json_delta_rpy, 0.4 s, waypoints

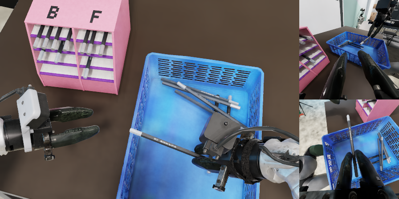R 291 -21 137, 10 67 -73, 100 -7 8, 7. L 288 175 149, 56 -80 -23, -80 -59 12, 24. Camera 77 0 730, 43 14 -89, 30 -95 0

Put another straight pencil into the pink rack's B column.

{"right": {"position": {"x": 2.4, "y": -3.6, "z": 13.7}, "rotation": {"roll": 0.2, "pitch": -3.0, "yaw": 9.0}, "grip": 0.00}, "left": {"position": {"x": -20.5, "y": -22.2, "z": 3.8}, "rotation": {"roll": -1.8, "pitch": 0.6, "yaw": -12.0}, "grip": 0.35}}
